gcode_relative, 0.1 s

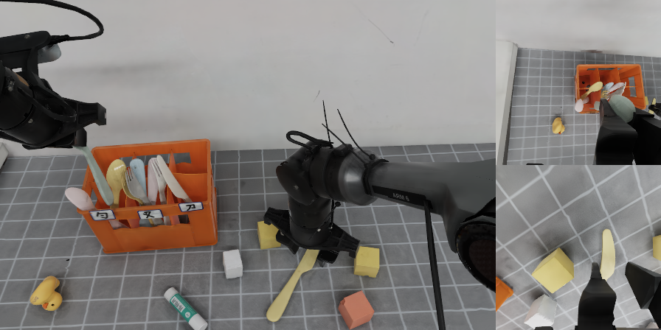R 357 -51 22, 3 -7 -100, -48 -87 4, 41. L 405 266 248, 46 -9 -88, 0 -99 10, 9. Camera 26 31 621, 66 2 -75, 0 -100 -3

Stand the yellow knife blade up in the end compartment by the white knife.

T1 G91 G1 X0.0 Y-0.2 Z-3.0 A0.0 B0.0 C0.0 S41.7
T2 G91 G1 X-0.9 Y-0.5 Z-13.8 A0.0 B0.0 C0.0 S0.0
